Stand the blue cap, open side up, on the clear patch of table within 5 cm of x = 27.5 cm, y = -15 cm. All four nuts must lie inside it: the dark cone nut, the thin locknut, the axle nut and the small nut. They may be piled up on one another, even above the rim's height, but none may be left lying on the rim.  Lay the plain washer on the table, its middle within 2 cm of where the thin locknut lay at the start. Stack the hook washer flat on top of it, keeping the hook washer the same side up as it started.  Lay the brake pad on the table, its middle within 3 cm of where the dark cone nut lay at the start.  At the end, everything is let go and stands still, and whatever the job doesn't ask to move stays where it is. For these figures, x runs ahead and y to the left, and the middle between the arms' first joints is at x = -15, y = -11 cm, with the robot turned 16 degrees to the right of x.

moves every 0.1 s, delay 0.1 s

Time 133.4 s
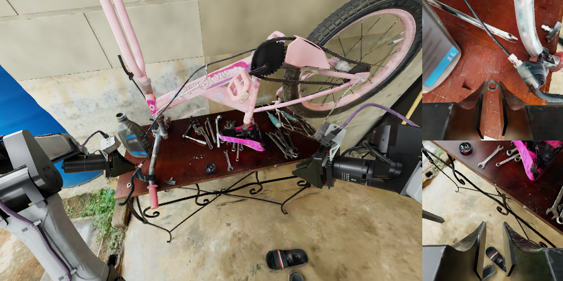C547 R554606315430542558564501577023 L412631339577546544550499413015

L513433508515474497500
L534429511520474494500
L551438511521473494500
L557444516523471496500
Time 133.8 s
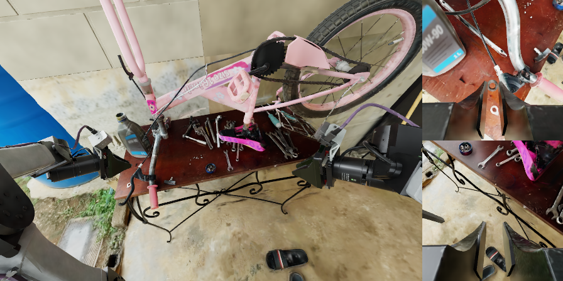C547 R554606315430542558564501577023 L417619334564542564571500429015

L564470515517473498500
L570491513512473501500
L568511516507478504500
L554524523503482506500
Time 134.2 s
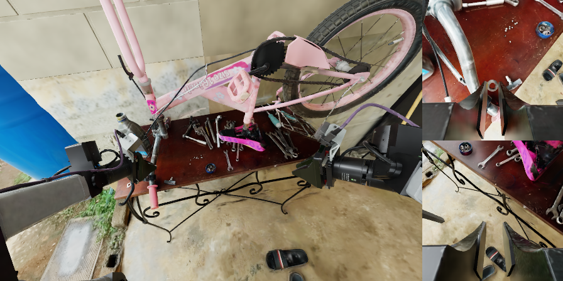C547 R554606315430542558564501577023 L444622330556542571579498439015

L533516532505485506500
L525512533507489506500
L515506526510493504500
L508503521512495502500
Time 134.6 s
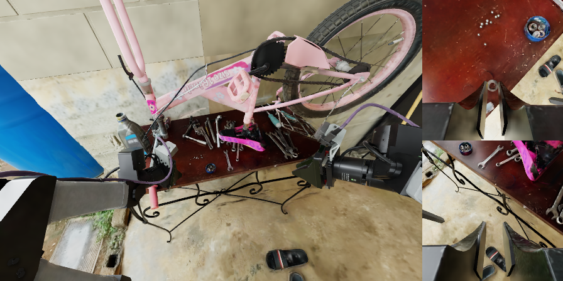C547 R554606315430542558564501577023 L460637332551552569582496443015

L503502515511497500500
L503503508509499499500
L503499505507500499500
L502499501504499499500
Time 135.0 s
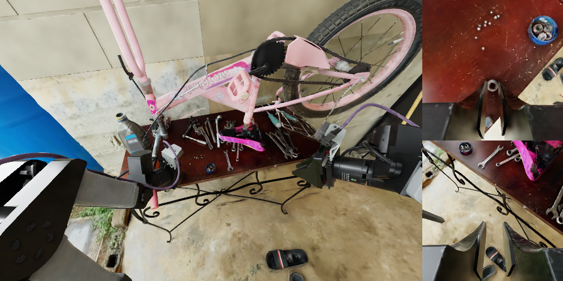C547 R554606315430542558564501577023 L462641335551549571582499443015

hold
hold
hold
hold
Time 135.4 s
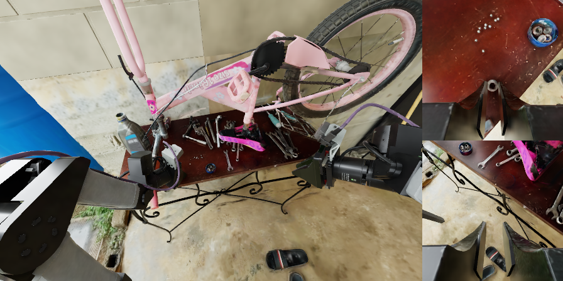C547 R554606315430542558564501577023 L462641336551547572582499442015

hold
hold
hold
hold
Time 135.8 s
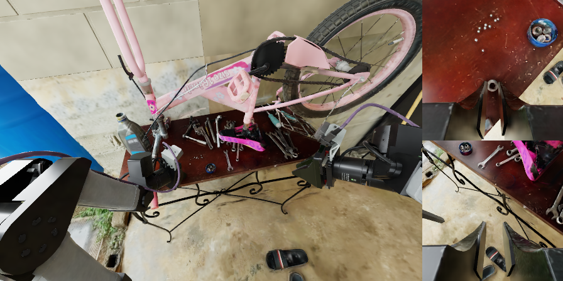C547 R554606315430542558564501577023 L462641335551546573582500443015

hold
hold
L500500500500500501518
L500500500500500501518
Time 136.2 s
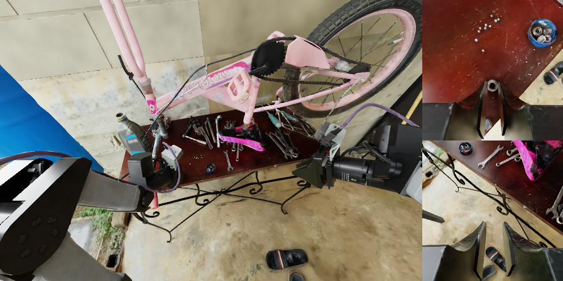C547 R554606315430542558564501577023 L462641335550546573583500444015

L500499500500500501512
hold
hold
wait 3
L500483498499502501500
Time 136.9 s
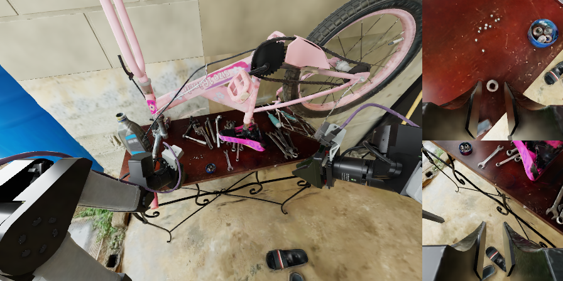C547 R554606315430542558564501577023 L462641335550546573583500444032

L500466497497504501500
L491458490499508501500
L483453490504512501500
L466456479506514499500
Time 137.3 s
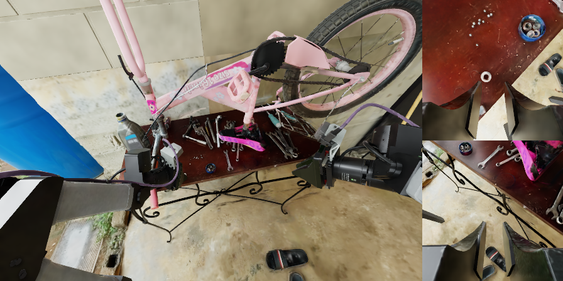C547 R554606315430542558564501577023 L461635330551552568581498442032

L455460470506516498500
L447457469509516497500
L445453471511517497500
L438462480511514497500
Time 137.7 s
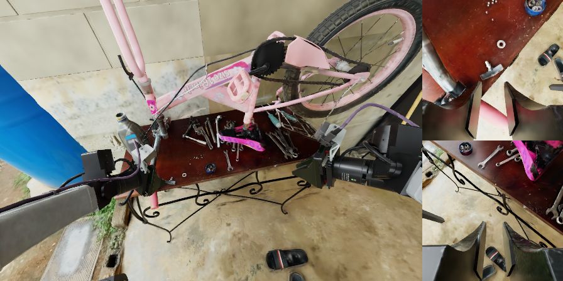C547 R554606315430542558564501577023 L443627321554553566578497438032

L433472487510512496500
L432492502508509497500
L432504513508505499500
L440512530512503504500
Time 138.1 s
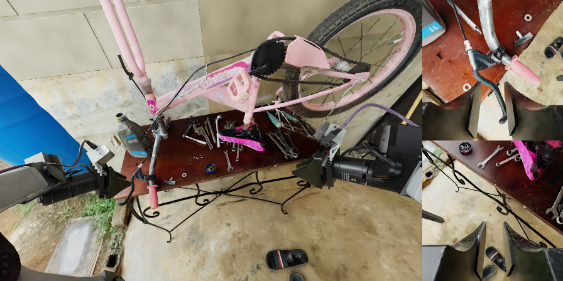C547 R554606315430542558564501577023 L419622318556551565577499436032

L444516543515500507500
L470524535512499504500
L489530526508498501500
L505524513506499498500
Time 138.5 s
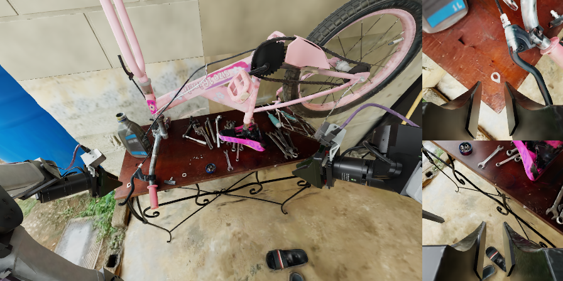C547 R554606315430542558564501577023 L404632324555552566576501435032

L515520505504500495500
L508510505505500496500
L499502508507500497500
L495497511508499498500
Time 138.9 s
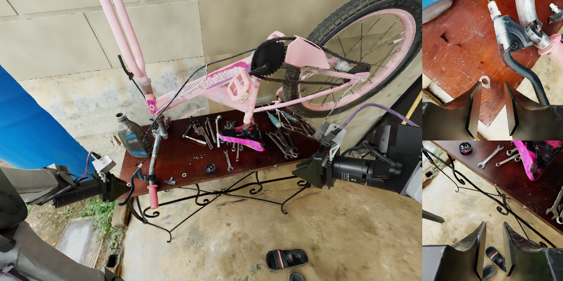C547 R554606315430542558564501577023 L409639323557552564576498435032

L495496511507499498500
L496496510507500498500
L496496510507500498500
L497496508506500498500
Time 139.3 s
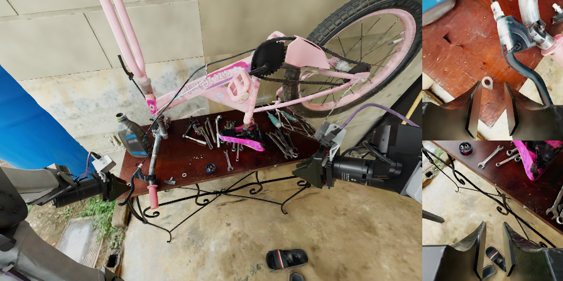C547 R554606315430542558564501577023 L409640324557550565576499435032

L497496507505500499500
L497496505503500500500
L498497503
L498499501
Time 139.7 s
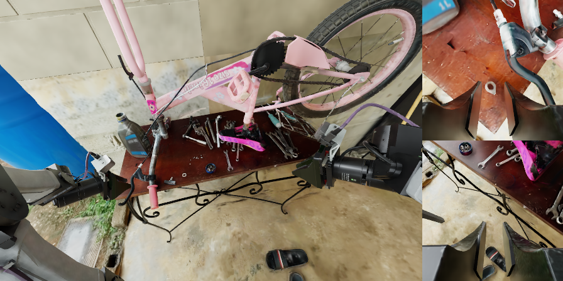C547 R554606315430542558564501577023 L409639326558547567575501434032

L498499501
L498499501
L498499501
L498499501
L498500501
hold
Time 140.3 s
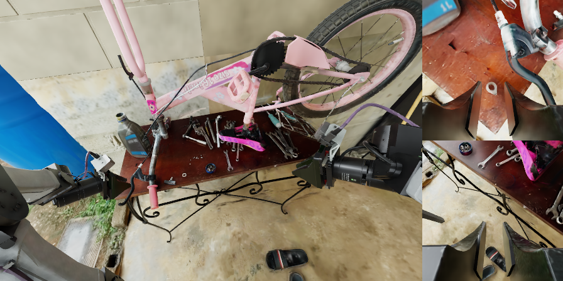C547 R554606315430542558564501577023 L408639326558546567576501434032

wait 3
L499503499
L497506498499499499500
L497508498
L497508499
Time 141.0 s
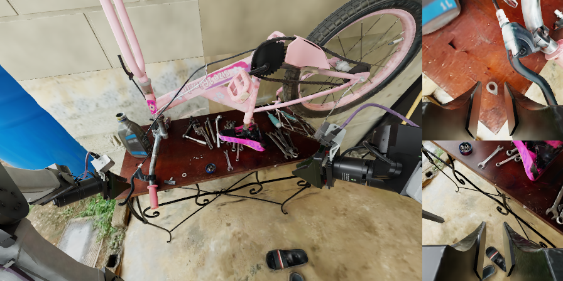C547 R554606315430542558564501577023 L408640326558547567576500435032

L498507500
L499506501500500500500
L499507501
L500500500
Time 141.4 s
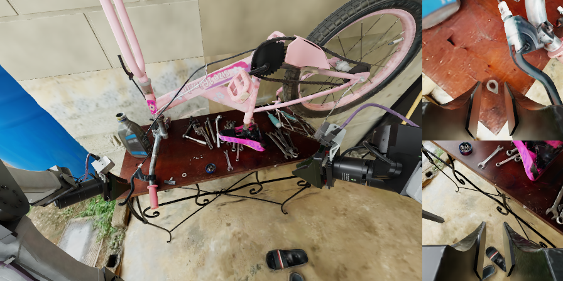C547 R554606315430542558564501577023 L408641326558546567576499435032

L500500500500500500500
hold
hold
L499501500501501502491
L499501500503502504491
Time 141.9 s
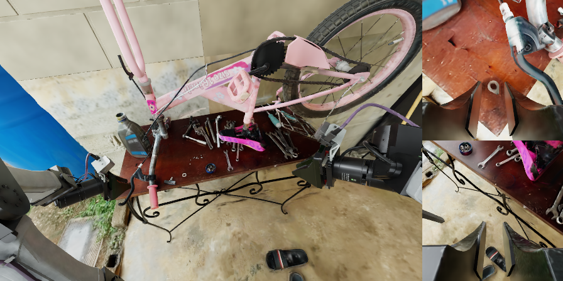C547 R554606315430542558564501577023 L408641326558546567576499435031

L499501500503502504494
L499501500503502504500
L499501500501501502500
L500501499500500501500
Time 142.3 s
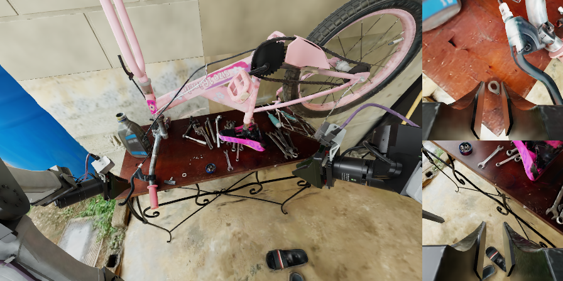C547 R554606315430542558564501577023 L408641326558545567576500435024

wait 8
L500502499
L501502499
L501502499
L501501499
L501502499
L501502499
L501502498499500500487
L501502498499500500487
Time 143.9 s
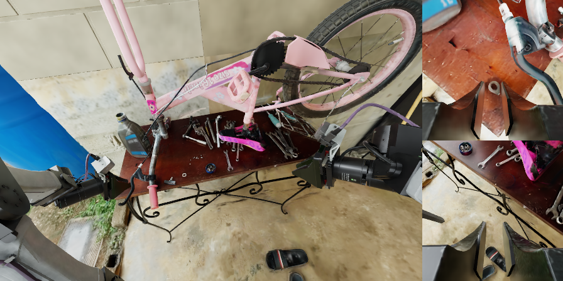C547 R554606315430542558564501577023 L408641326558545568576501434022

L500502498499500500492
L500502499
L500501499
hold
L499501499499500501506
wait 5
L498481498497499500500
L498461497495498500500
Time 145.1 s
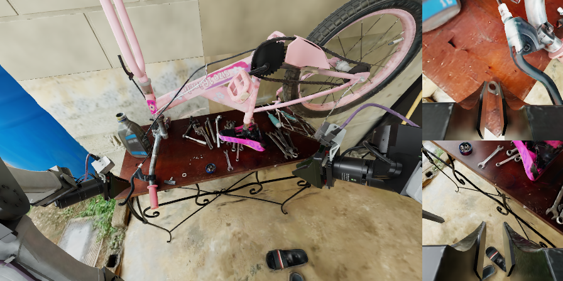C547 R554606315430542558564501577023 L408641326558545568576500435015

L494446496491492504500
L492434499490486507500
L503434507495480505500
L516440516501476502500
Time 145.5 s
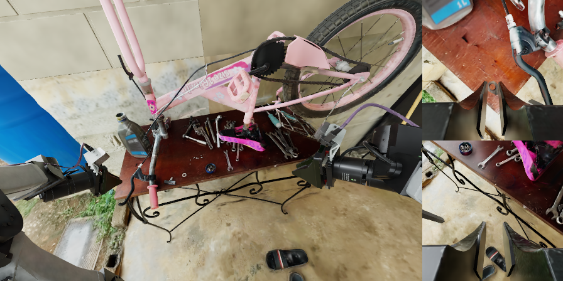C547 R554606315430542558564501577023 L404629324547557568581504441015

L541448522510476495500
L555453526517477491500
L565465528520484490500
L568472531522491492500
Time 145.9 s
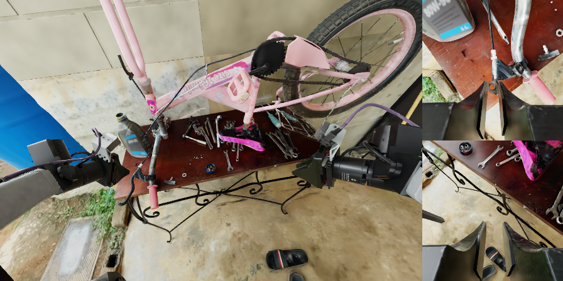C547 R554606315430542558564501577023 L419618326532556577590507457015

L569496528517499492500
L568514525512504493500
L561518522509507494500
L556518520508509495500
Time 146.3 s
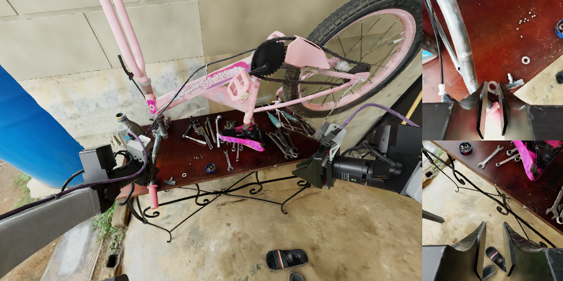C547 R554606315430542558564501577023 L443625330537550579589505455015

L544511518509508495500
L536508516510508495500
L526509509507507495500
L521511503504507494500
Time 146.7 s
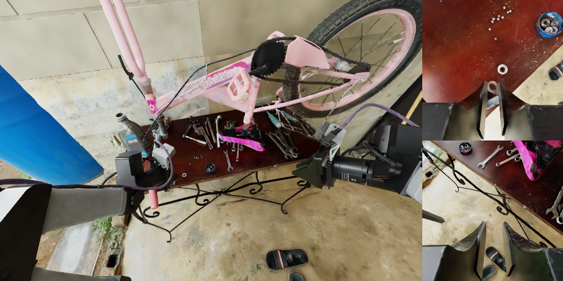C547 R554606315430542558564501577023 L456637331544551574585503448015

L515502503504505494500
L513494505505505494500
L513490505505505494500
L513490504505505494500
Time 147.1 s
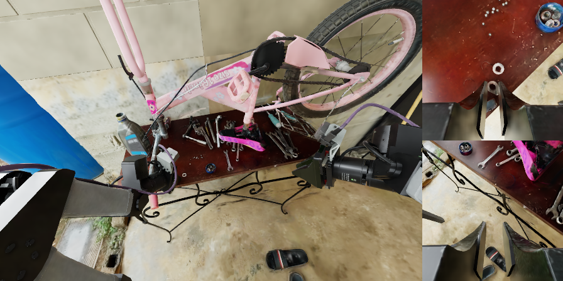C547 R554606315430542558564501577023 L457641331545551574585502447015

L513490504504505494500
L513490503504505494500
L512491503503504495500
L509493502503503496500
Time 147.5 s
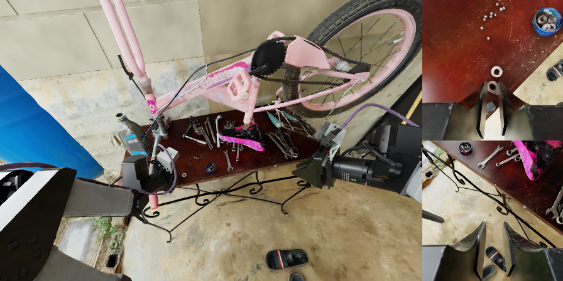C547 R554606315430542558564501577023 L459640332547548574584501445015

L505495501502502498500
L502497501
hold
hold
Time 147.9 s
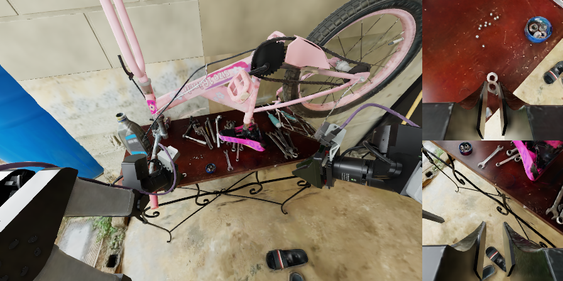C547 R554606315430542558564501577023 L461638332550545574582500443015

hold
L499496511502498501500
L498493519504497502500
L498490525505495502500
L499491527505495502500
L500495524504496502500
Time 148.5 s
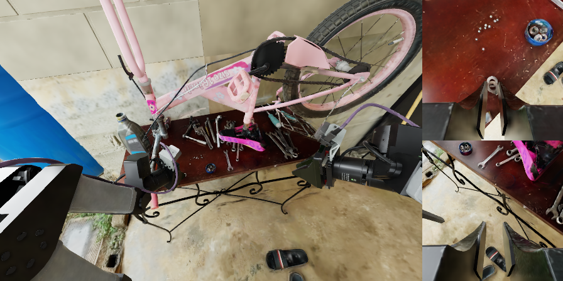C547 R554606315430542558564501577023 L462638335551545574582501443015

L499500515502497502500
L498501508501498501500
L497499505
L498500503501499501500
